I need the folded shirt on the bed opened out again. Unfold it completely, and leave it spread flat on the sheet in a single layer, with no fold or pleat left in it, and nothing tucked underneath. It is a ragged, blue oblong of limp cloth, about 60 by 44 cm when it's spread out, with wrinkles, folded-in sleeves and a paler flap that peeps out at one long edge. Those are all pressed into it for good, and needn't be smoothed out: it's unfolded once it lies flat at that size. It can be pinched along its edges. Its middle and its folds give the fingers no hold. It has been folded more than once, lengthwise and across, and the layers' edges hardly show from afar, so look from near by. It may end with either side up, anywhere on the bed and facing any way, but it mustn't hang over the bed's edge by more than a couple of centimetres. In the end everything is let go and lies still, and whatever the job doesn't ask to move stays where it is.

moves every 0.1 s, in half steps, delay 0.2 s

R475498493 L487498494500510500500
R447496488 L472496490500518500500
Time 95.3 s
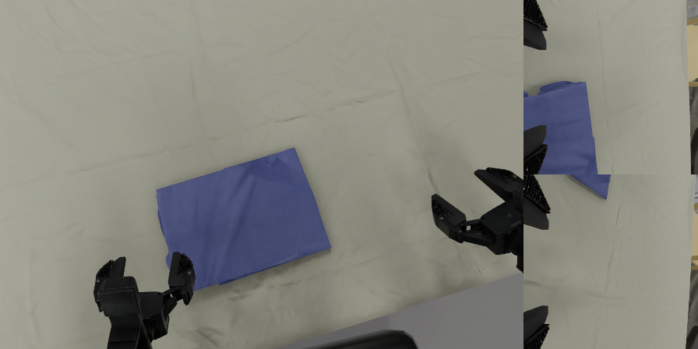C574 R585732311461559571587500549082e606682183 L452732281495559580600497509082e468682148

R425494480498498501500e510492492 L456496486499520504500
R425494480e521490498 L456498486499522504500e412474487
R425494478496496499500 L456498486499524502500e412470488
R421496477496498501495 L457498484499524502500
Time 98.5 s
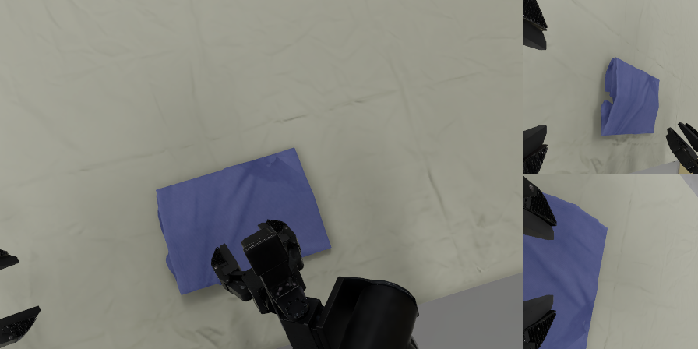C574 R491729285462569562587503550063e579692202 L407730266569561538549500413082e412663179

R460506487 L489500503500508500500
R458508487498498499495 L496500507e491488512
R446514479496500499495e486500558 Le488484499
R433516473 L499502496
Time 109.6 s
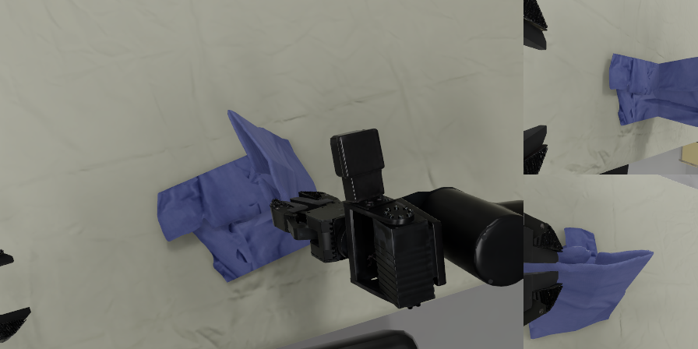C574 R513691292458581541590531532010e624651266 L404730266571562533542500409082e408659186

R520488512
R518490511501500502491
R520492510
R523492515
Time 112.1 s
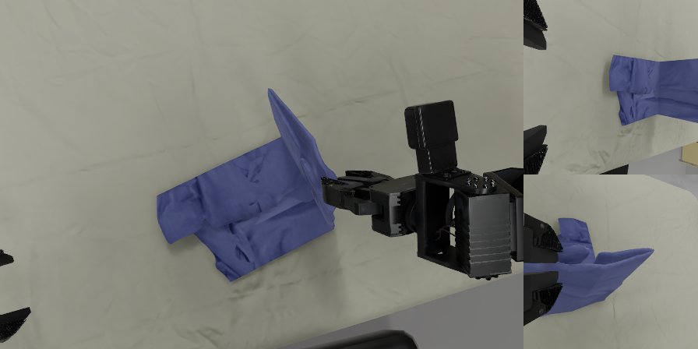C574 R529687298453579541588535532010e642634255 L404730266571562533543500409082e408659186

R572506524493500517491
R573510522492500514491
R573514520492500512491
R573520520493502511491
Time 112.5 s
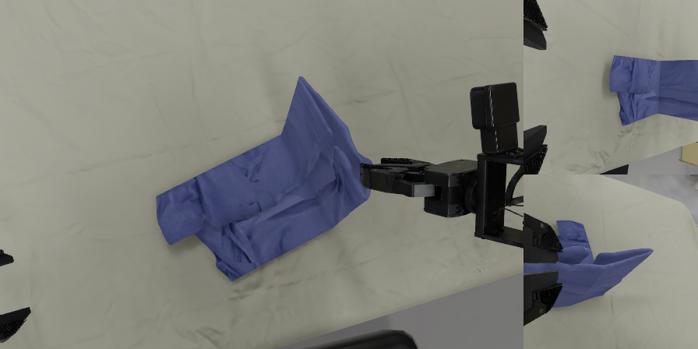C574 R542686302443573537582547533010e651621242 L404730266571562533543500409082e408659186

R572526518495502511491
R572530516493502511491
R571532515494502509491
R568536518494502509491
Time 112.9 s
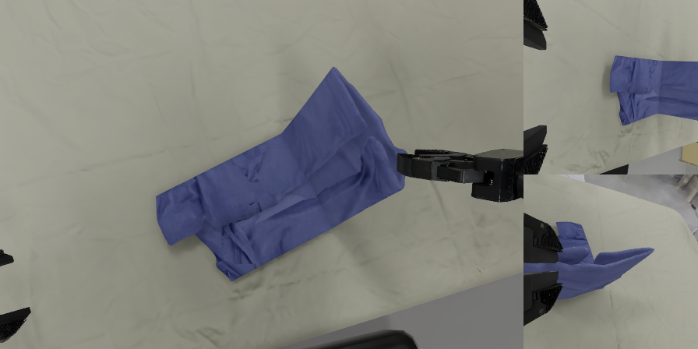C574 R556689307436568535577556531010e654612233 L404730266571562533543500409082e408659186

R566540516494502509491
R566542516494502509491
R564544517494502507491
R561548519495502505491
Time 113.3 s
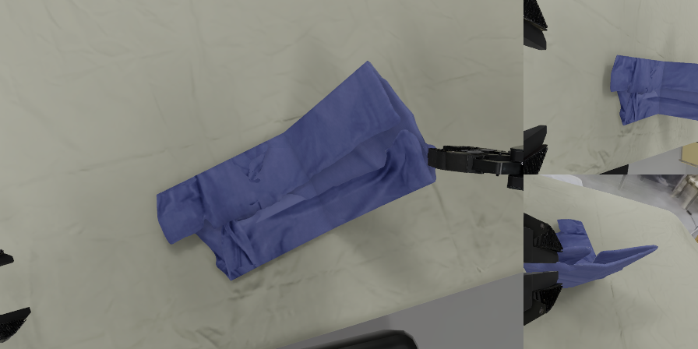C574 R568695310431565533572562530010e655611232 L404730266571562533543500409082e408659186

R557548518495502505492
R555552517495502505491
R554556517496502505492
R552558514496502505492
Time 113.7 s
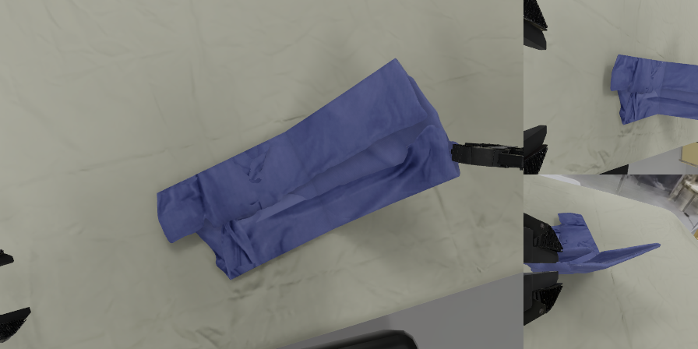C574 R580703315428562531569566528010e654614234 L404730266571562533543500409082e408659186

R548562513495502505492
R546564513495500505492
R544562512495500505492
R542564512
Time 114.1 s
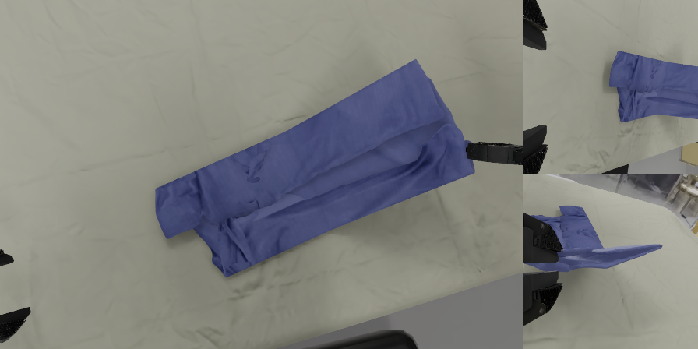C574 R591716319425559530566570527009e653622238 L404730266571562533543500409082e408659186

R541566511497502503492
R539566511
R535570509497502503492
R530570510e472568517
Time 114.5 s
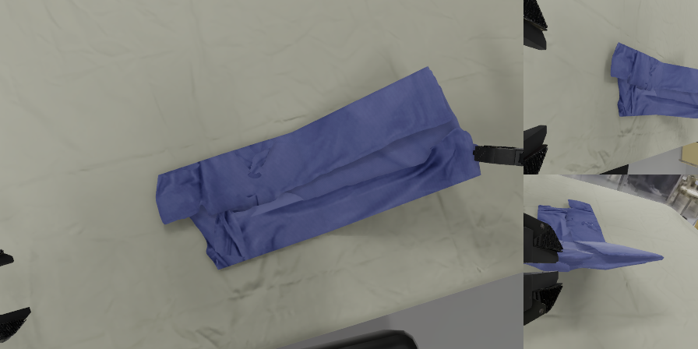C574 R597726321424558529564572526009e650631243 L404730266571562533543500409082e408659186

R530570510e469570516
R526562509497504503492
R521556508
R516548509
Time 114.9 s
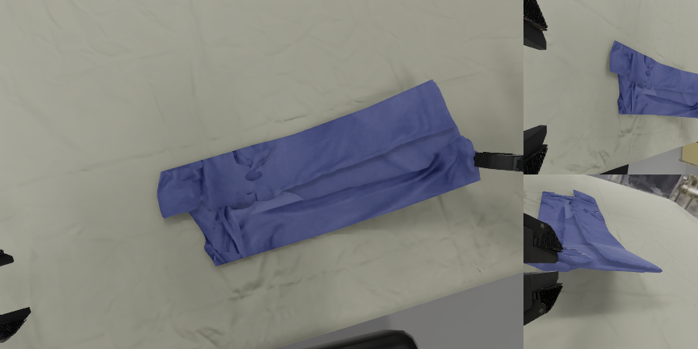C574 R603740323423557528563573526009e644643247 L404730266571562533543500409082e408659186

R512538508
R511530505
R507518504
R505514504
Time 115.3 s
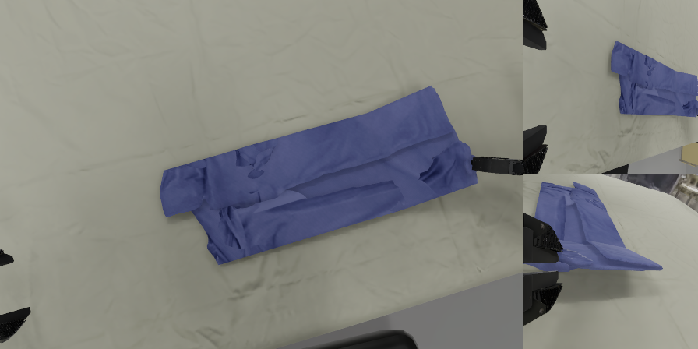C574 R605749324422556528563574525009e638652251 L404730266571562533543500409082e408659186

R503514503
R501516502
R501514502
R501512502
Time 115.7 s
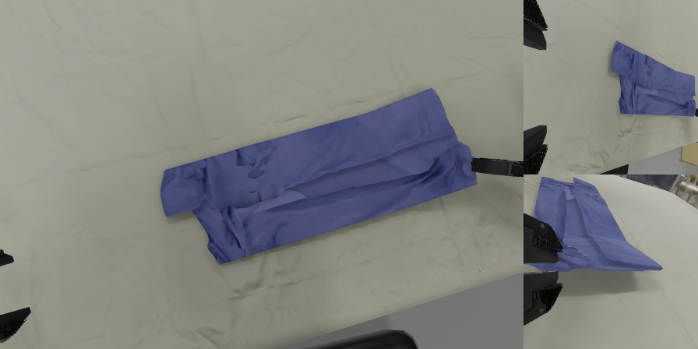C574 R606753324423556529563574524009e634655252 L404730266571562533543500409082e408659186

R502512501
R502512501
R502506501
R499502502
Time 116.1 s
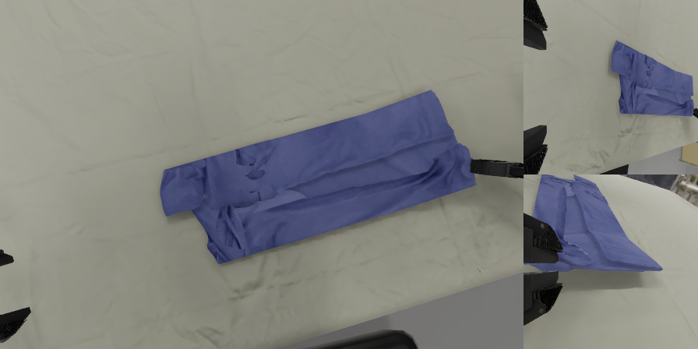C574 R607756324423556529563574524009e631657254 L404730266571562533543500409082e408659186

hold
hold
hold
hold
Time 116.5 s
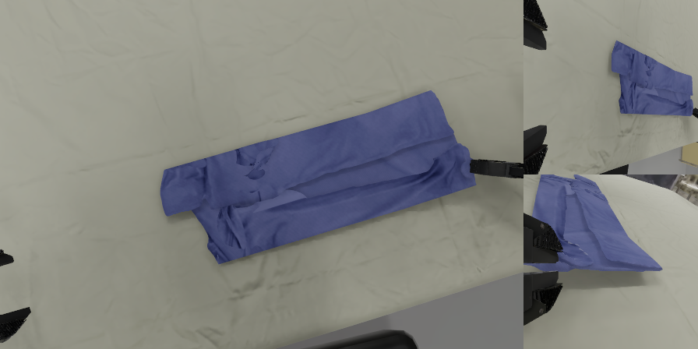C574 R607756324423557529563574524009e630658254 L404730266571562533543500409082e408659186

R500498500499500502525
R500498500499500502525
R501488498500500500526
R501474496500498500514
R493460496506486493507
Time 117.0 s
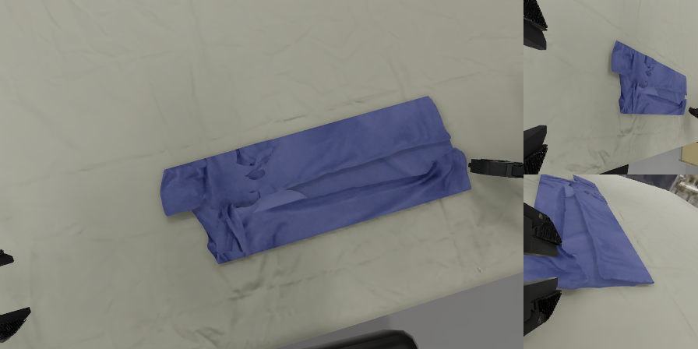C574 R607755324422556529563574524028e631657254 L404730266571562533543500409082e408659186

R483454495512474487500
R469454498516468488500
R463460500516468488500
R454466500514468487500
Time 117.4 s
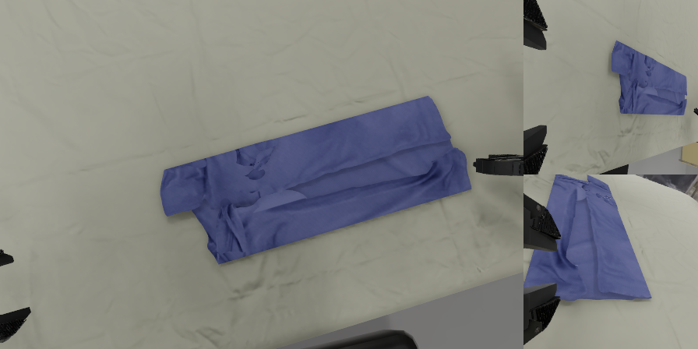C574 R606748324424560523564568536038e638650252 L404730266571562533543500409082e408659186

R450466501514468487500
R442472501516468488500
R440478500516468486500
R434482499514468485500
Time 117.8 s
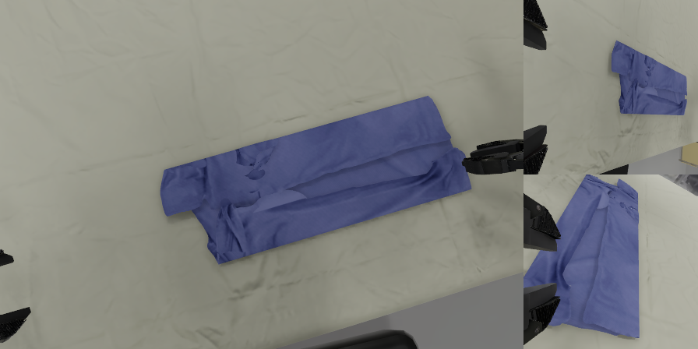C574 R597742324427567512560556557038e641643252 L404730266571562533543500409082e408659186

R432484500514470487500
R427490501514470487500
R423494500514468487500
R421496499514468487500
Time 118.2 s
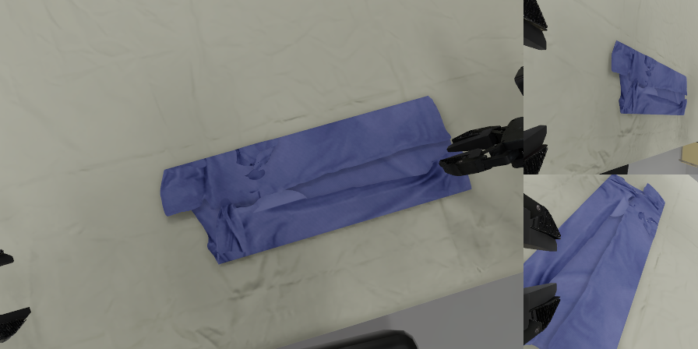C574 R585739324433574504551542575038e640641254 L404730266571562533543500409082e408659186

R423500500514470485500
R452500499506482491500e482518512
R452502499506480493500e477522515
R443508503511476489500
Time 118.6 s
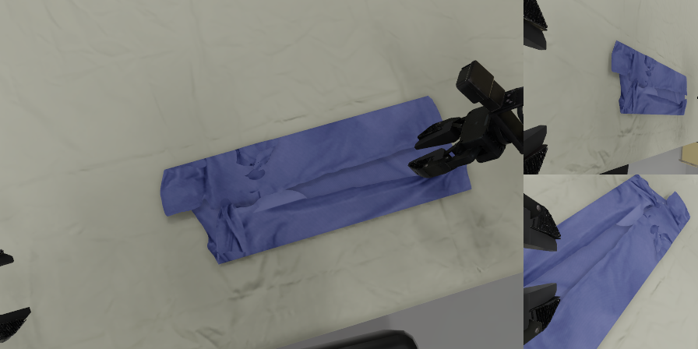C574 R570739324441581498536529589038e636643259 L404730266571562533543500409082e408659186

R449502498508482494500
R455506498508482492500
R452516501512474485500
R428516497512468487500
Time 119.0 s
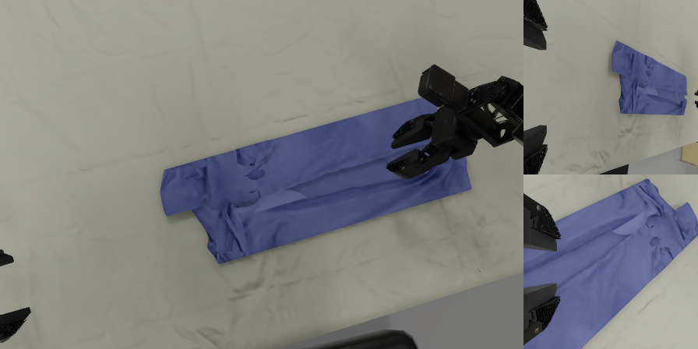C574 R562740324447585496527521594038e631646263 L404730266571562533543500409082e408659186

R436518499512468487500
R446522500512470485500
R452524499512470485500
R473516499507482489500
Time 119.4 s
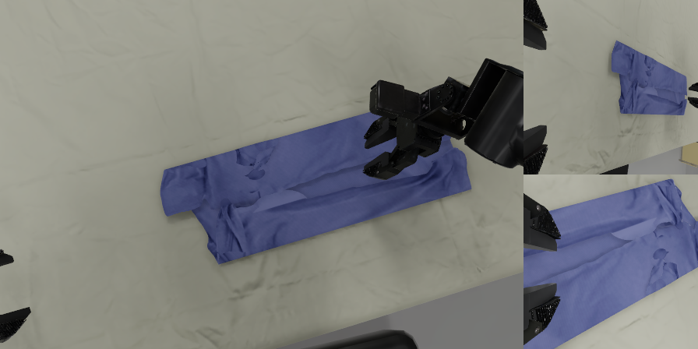C574 R548745325459591495504508600038e622649269 L404730266571562533543500409082e408659186

R480518499506484491500
R482522504509480488500
R476520496506480491500
R486518498506484491500e478512504
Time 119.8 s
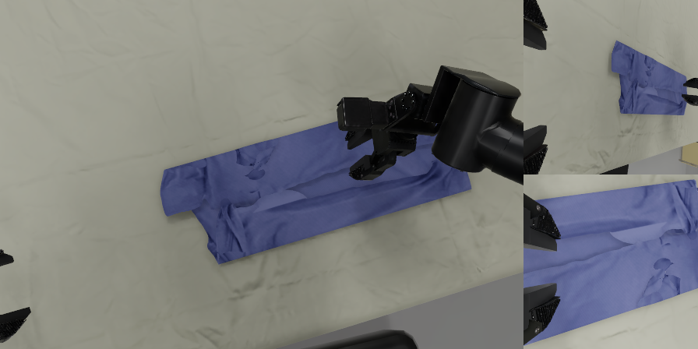C574 R543748325466594496492502600038e616650272 L404730266571562533543500409082e408659186

R494518500506486491500
R491516495504488493500
R496514499504488493500
R496512501504490495500
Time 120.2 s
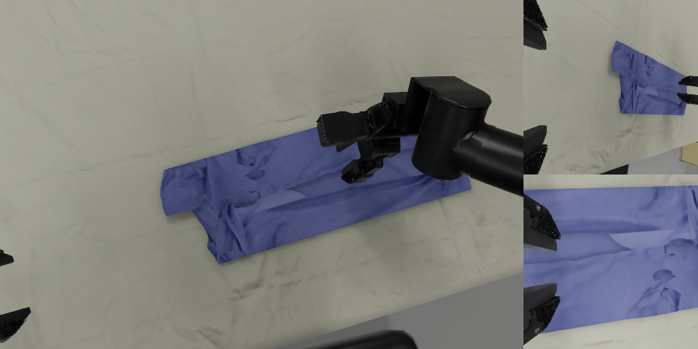C574 R540752325472596497480497598038e611652274 L404730266571562533543500409082e408659186

R500512500504490495500
R500514500504490493500
R500512500502492494500
R501506498
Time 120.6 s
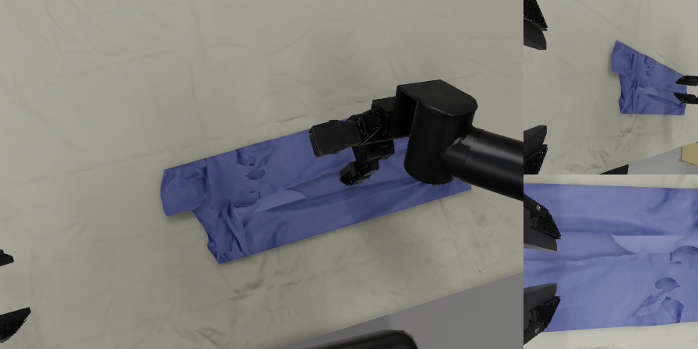C574 R539754325476597499472494596038e609652274 L404730266571562533543500409082e408659186

R504502501
hold
hold
R503500497
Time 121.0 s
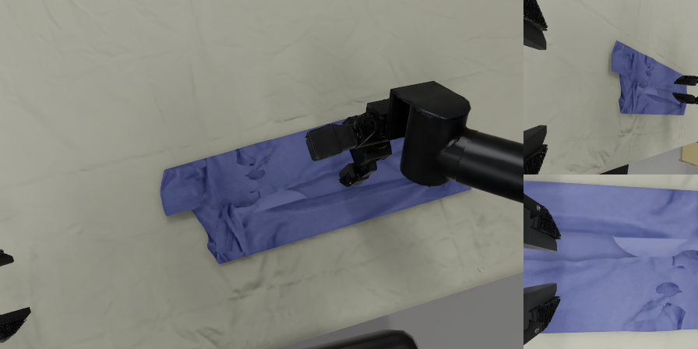C574 R539755325478597499470495595038e608652275 L404730266571562533543500409082e408659186

R501500490
R499500487
R500504485
R500504484498500499500
R502504484
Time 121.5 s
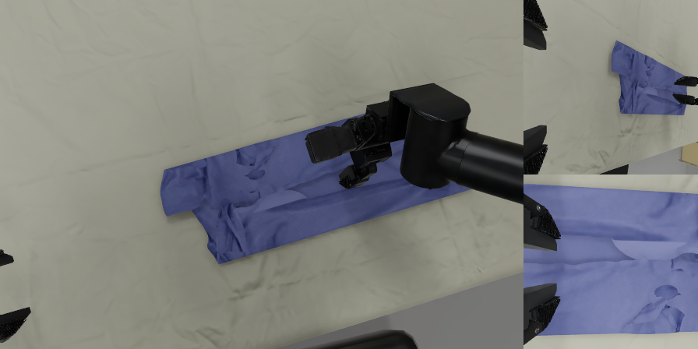C574 R539755323478598499470494595038e609652275 L404730266571562533543500409082e408659186

R500504484496502499500
R500504484
R498502485
R498502485
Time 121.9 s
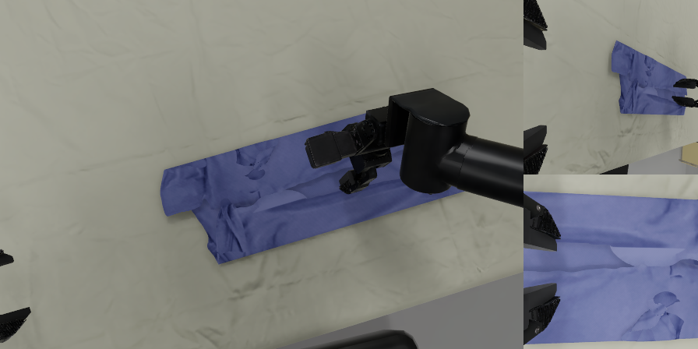C574 R539755320478598497470496595038e609652274 L404730266571562533543500409082e408659186

R502504486496500499500
R500504485
R500506485
R498506483499500498500
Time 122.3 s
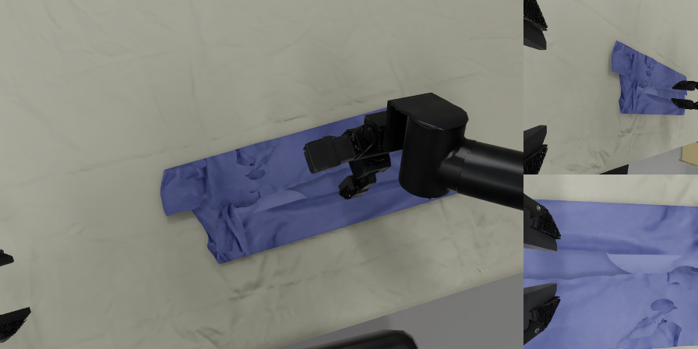C574 R539755318479598496470497595038e610653274 L404730266571562533543500409082e408659186

R500506484
R498506485496500499500
R500508485
R502508486496502499500
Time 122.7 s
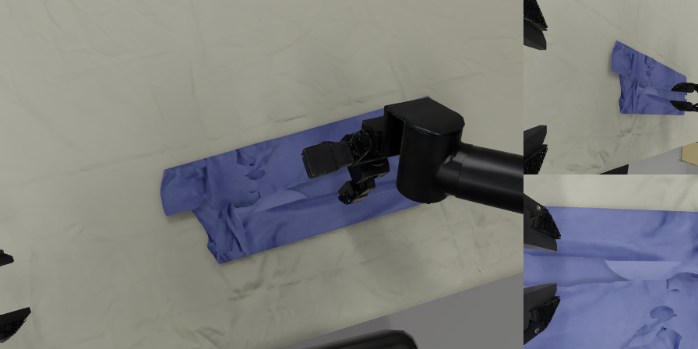C574 R538756315480598495470499595038e609653274 L404730266571562533543500409082e408659186

R501510488494502498500
R498512491495500496500
R500512492
R501514496
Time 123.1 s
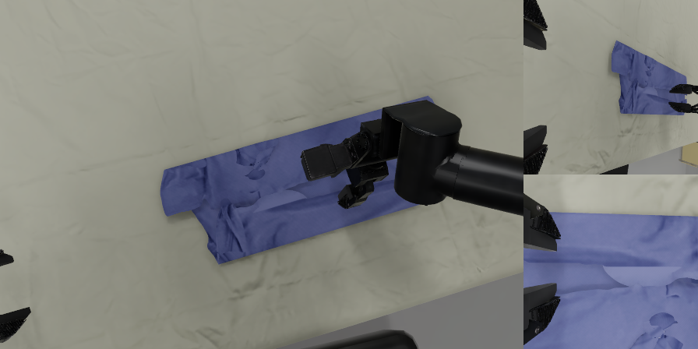C574 R538758314480598493471501596038e609654274 L404730266571562533543500409082e408659186

R502516499
R501516498
R501514498
R501514498
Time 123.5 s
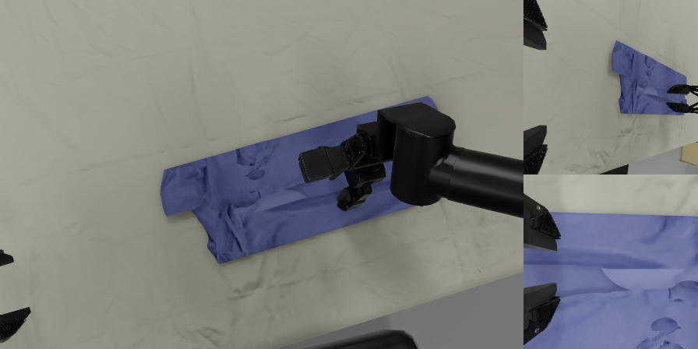C574 R538760313481598492471502596038e607655274 L404730266571562533543500409082e408659186

R501514498
R501516498
R502516499
R503514497
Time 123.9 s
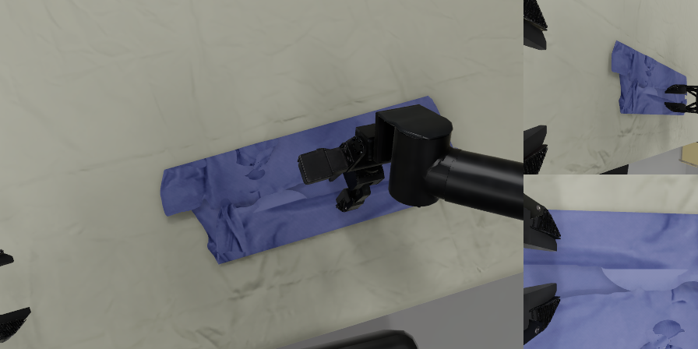C574 R538763313481598492471502596038e606656273 L404730266571562533543500409082e408659186

R502516499
R500500500
R500500500
hold
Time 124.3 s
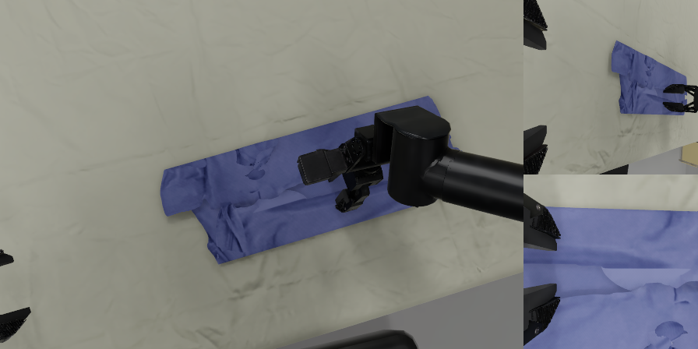C574 R538764313481598492471502596039e605657273 L404730266571562533543500409082e408659186

hold
R500500500500500500478
R502496501500500500478
R501494502502500501466
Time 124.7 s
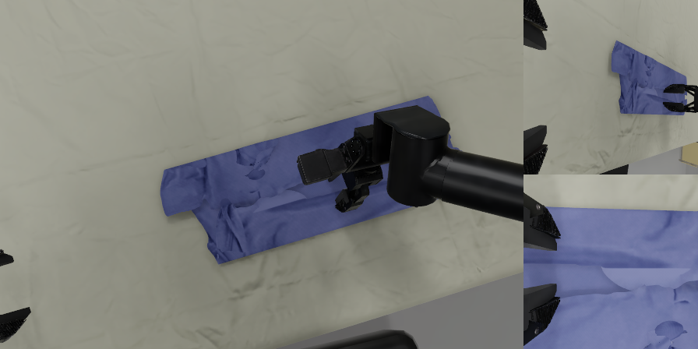C574 R538764313481598491471503596037e605656273 L404730266571562533543500409082e408659186

R503494505502500501474
R504496507502500501485
R506500502500500500490
R506502502501502498490
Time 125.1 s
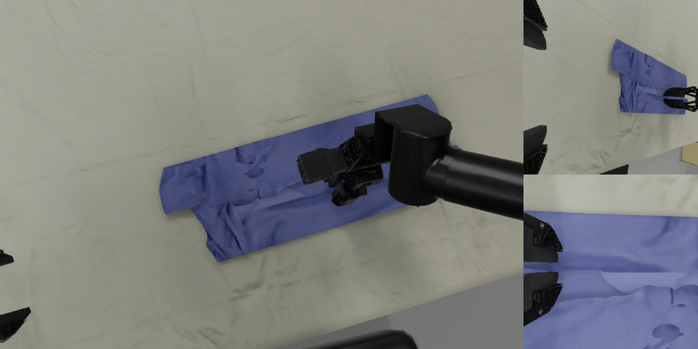C574 R537762313481598491470503595011e606656273 L404730266571562533543500409082e408659186

R506502502501502498490
R504502501
R504502501
R504502501
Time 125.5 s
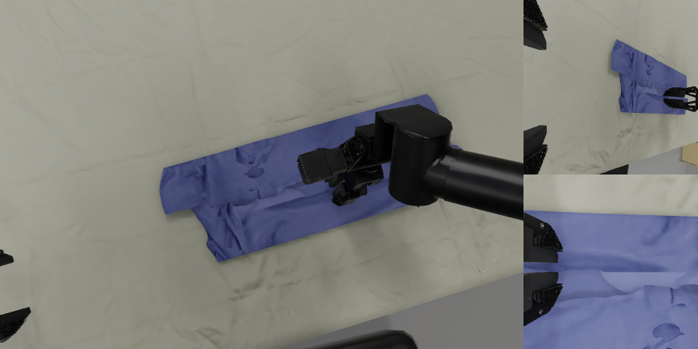C574 R538762313481598492470502595010e606656273 L404730266571562533543500409082e408659186

R504502501
R504502501
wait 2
R502486499500500500504
R503472497
R499452487503498503500
R493438479507498504500
